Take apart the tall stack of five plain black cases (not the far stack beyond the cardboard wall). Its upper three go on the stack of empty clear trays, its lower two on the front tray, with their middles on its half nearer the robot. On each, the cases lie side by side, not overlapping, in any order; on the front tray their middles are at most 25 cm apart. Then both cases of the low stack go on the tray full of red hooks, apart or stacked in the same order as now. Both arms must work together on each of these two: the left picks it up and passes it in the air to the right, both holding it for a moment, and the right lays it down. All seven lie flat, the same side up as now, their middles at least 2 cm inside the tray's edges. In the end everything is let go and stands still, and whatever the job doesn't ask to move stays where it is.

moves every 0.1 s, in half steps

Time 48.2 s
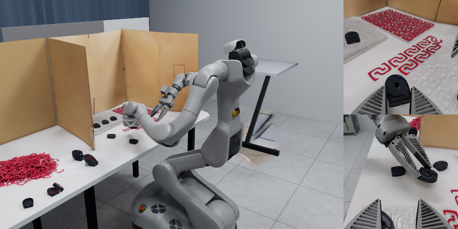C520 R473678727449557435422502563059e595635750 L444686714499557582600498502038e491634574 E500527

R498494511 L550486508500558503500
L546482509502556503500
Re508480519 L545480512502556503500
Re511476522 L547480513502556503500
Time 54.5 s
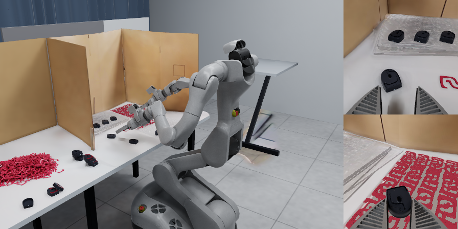C520 R435694807420558515520502598037e573632745 L420690703428556540549502587055e499645585 E500527

R495518504 L475518503503460498500e565562601
R497502502 L497520510504476495500
R497496502 L501514504500488497500
R498496504 L501504504e516510518
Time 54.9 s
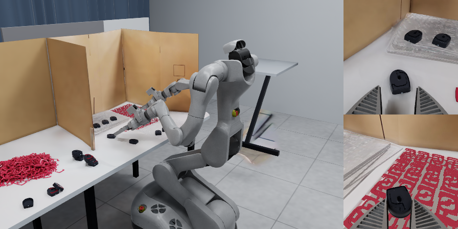C520 R435695807420558515520502598037e571632744 L417692703423557528535500594055e507652598 E500527

R498496504 L504500505
R497496502 L505506504
L507506503
L504506502
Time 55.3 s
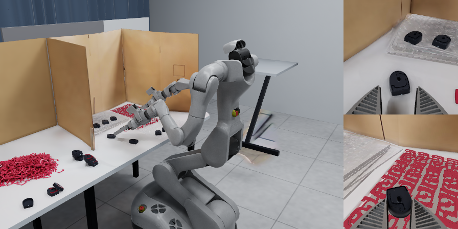C520 R435695807420557515520502598037e571632744 L417692703423557528534500594055e508653599 E500527

L504504502
L503504500
hold
hold
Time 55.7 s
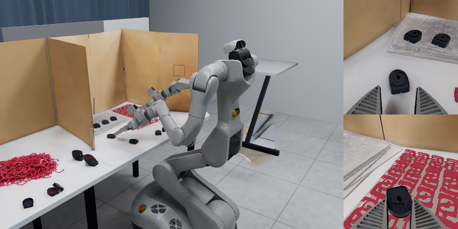C520 R435695807420557516520502598037e571632744 L417692703423557528535500594055e508653599 E500527

hold
hold
R501500502502500499519 L489508505
R503500500500500500519 L475518510
R521484495500500500513 L464518511
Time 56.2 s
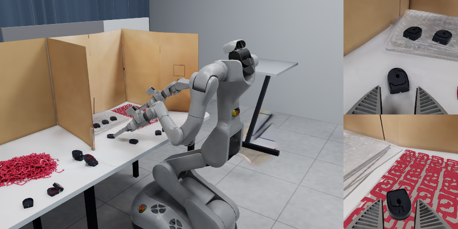C520 R435694807419557516520501598054e572632744 L415696704423558529535500594055e507653600 E500527

R543470491 L461516511503500500500e512506523
R549476492 L465512510e522510526
R543488494 L485522513
R525498497 L493514507499500498495
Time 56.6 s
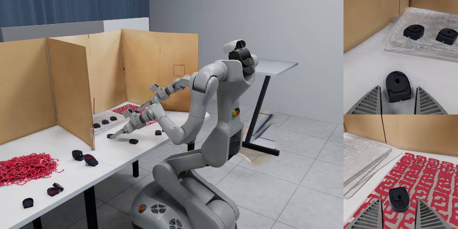C520 R442688805419557516520501598055e581634747 L410699706424558529536500593054e509653603 E500527

R512504499 L491496501501500502495
R504504499 L496494501501500502493
L497494500501500502493
L497494500500500500493
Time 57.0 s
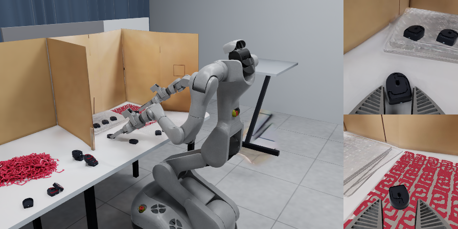C520 R443689805420557516520501598055e582634747 L410699706424557529536500593043e508653603 E500527

L497496500500500500493
L497496500500498500493
L497496500501498502493
L498498501500500500493
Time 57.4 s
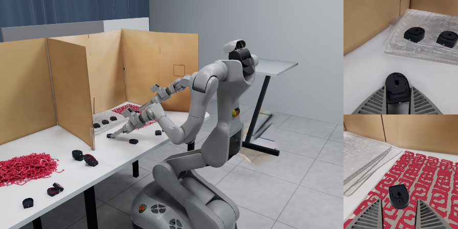C520 R443689805420557516520501598055e583634747 L409698706423557529535500594035e508653604 E500527

L500502500500500500495
L500502500500500500495
L500500500500500500507
hold
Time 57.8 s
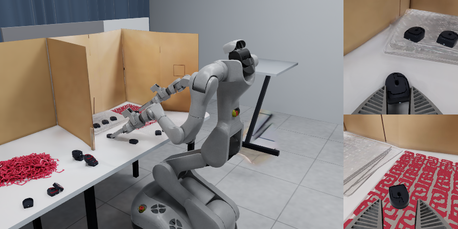C520 R443689805420557516520501598055e583634747 L409699706423557529536500593035e508653604 E500527

hold
hold
R506498481500492500500 L503468500500504500500
R515494462500486500500 L506436501
R529492427500470500500 L524438505500528500500e503500466
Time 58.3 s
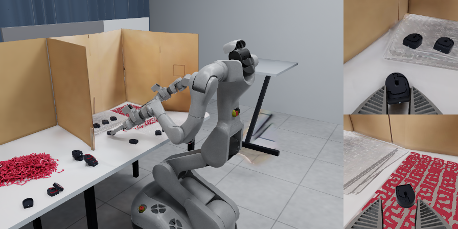C520 R444687800418557509512501599055e586634749 L410691707425557533540499591035e507652601 E500527

R540492398500458500500 L548456515500552500500e490490421
R548488389502454499500 L562484504498558501500
R551488387502452499500 L560494501497558502500
R552486384503450500500 L556500499497558502500
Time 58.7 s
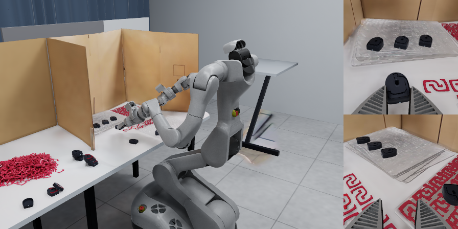C520 R453684776420557482479502598055e597632753 L423686711445556562574498568035e502646583 E500527

R552484384503450500500 L553498499497558502500
R551484382503450500500 L550496498497558502500
R547482384503450500500 L550496498497556502500
R546480383503450500500 L544494500498556504500
